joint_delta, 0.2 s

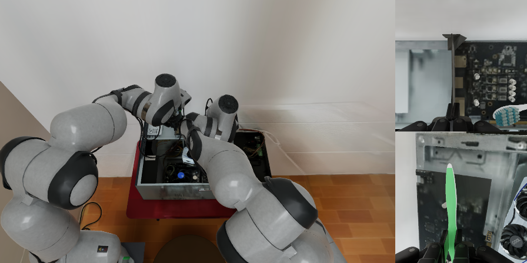R joints -70 -34 99 -129 61 149 71, 545 -49 207, 40 16 -90, -90 -10 -42, 12. L joints -3 7 -24 -122 9 135 -33, 532 98 206, 14 0 -99, 0 -100 0, 3. Camera -108 -14 1128, 56 1 -83, 0 -100 -1

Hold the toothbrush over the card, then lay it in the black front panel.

R652507316428469457476488 L500508501501502505499498
